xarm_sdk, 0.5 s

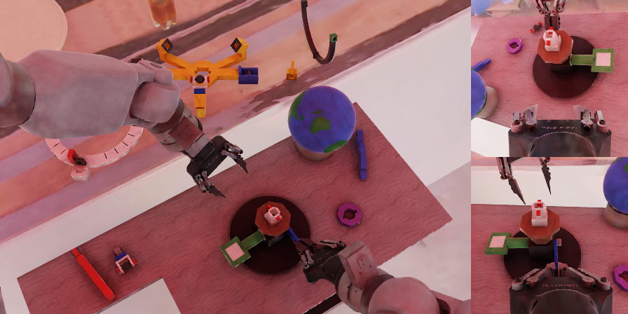R 413 -35 -55, 51 50 -70, 70 -72 0, 6. L 498 105 -21, -3 -49 -87, -78 55 -28, 63. Camera 99 29 882, 45 8 -89, 18 -98 0
right.set_servo_cartesian([412.9, -35.4, -54.6, -179.8, -45.6, 44.0])
right.set_gripper_position(46)
left.set_servo_cartesian([497.8, 104.5, -21.2, -162.1, -23.6, -132.6])
left.set_gripper_position(528)

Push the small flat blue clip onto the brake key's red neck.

right.set_servo_cartesian([422.0, -27.9, -53.7, -179.9, -45.6, 43.9])
right.set_gripper_position(0)
left.set_servo_cartesian([497.8, 104.8, -21.3, -162.2, -23.6, -132.5])
left.set_gripper_position(536)
